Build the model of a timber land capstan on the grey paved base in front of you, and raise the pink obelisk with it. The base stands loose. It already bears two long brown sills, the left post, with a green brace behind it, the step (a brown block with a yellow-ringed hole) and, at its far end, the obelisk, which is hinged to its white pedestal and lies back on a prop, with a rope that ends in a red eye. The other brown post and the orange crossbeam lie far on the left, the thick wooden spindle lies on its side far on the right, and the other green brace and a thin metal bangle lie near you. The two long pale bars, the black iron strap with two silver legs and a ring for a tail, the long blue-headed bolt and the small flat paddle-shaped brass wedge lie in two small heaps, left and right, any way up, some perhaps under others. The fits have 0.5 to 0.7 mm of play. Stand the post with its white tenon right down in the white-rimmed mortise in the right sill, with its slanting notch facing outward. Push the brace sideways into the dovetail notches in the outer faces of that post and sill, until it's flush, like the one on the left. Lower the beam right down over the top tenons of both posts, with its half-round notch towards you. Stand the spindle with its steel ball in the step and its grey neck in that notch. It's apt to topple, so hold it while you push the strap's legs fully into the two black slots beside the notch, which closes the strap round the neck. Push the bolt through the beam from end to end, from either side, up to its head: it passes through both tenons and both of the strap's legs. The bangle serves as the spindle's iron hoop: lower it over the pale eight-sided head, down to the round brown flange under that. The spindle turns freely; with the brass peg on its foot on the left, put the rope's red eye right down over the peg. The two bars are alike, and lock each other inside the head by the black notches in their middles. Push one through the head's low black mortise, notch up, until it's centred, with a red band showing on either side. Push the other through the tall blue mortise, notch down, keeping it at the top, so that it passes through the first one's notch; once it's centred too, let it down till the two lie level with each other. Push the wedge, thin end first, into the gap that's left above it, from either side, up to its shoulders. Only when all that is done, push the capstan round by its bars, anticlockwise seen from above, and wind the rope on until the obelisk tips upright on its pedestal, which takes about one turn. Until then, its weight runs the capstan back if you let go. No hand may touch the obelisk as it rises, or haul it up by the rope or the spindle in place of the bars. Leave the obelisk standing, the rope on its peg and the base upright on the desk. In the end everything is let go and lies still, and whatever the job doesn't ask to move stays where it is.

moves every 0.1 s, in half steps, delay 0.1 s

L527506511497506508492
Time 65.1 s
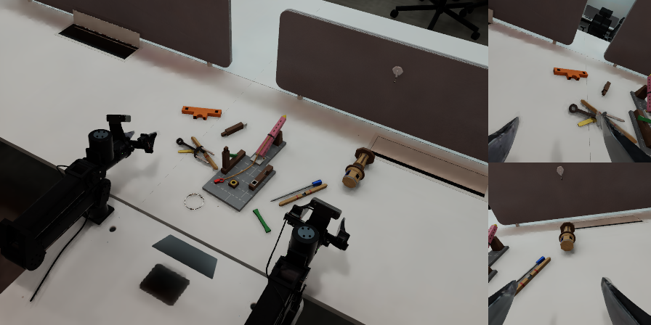C547 R559748433550515585585510448088 L428751511548523585586468460088

L556510525493514514492
L565496531500516513500
L568482537505516511491
L570486536504518514492
L567490535502518514500
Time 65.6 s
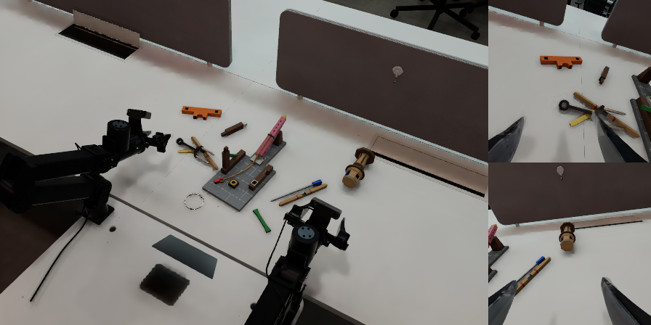C547 R559748433550515585585510448088 L440756516553537576585475454075

L569496534500518515491
L572500532499520516491
L572502531498520514495
L571502529496520515492
L571504529497520517492
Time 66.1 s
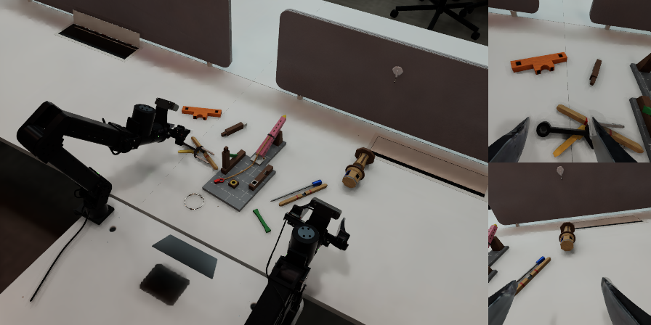C547 R559748433550515585585510448088 L456758524557548567581485443063

L567508526495520518495
L566512524493520519491
L567512526493520519492
L566512524493520519500
L566514524491520519491
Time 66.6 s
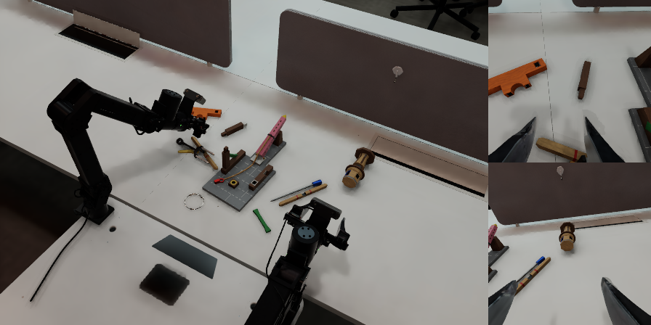C547 R559748433550515585585510448088 L472761532558560556573492432050

L566514522491520519491
L559512519493520519495
L537508509495514513500
L530506508496512511492
L531504510495512509492
